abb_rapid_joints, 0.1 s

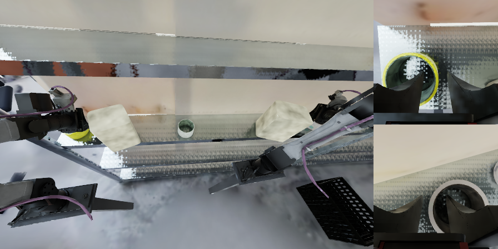R joints -74 121 79 -8 -42 -38, 230 -851 44, 77 -28 -57, -35 -94 -1, 42. L joints 0 75 28 0 4 4, 304 394 40, 69 -6 -72, -9 -100 0, 42. Camera -88 -1 557, 55 -16 -82, -16 -98 8
T_ROB_R: MoveAbsJ [-74.0,121.5,79.2,-7.7,-41.6,-37.8], vmax, fine, tool0;
T_ROB_R: g_MoveTo 41.7;
T_ROB_L: MoveAbsJ [0.3,74.5,28.0,0.3,3.7,3.8], vmax, fine, tool0;
T_ROB_L: g_MoveTo 41.7;

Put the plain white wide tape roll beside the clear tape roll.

T_ROB_R: MoveAbsJ [-74.0,122.0,79.3,-5.8,-42.0,-37.4], vmax, fine, tool0;
T_ROB_R: g_MoveTo 42.2;
T_ROB_L: MoveAbsJ [0.2,74.5,28.7,0.4,3.5,3.9], vmax, fine, tool0;
T_ROB_L: g_MoveTo 42.4;
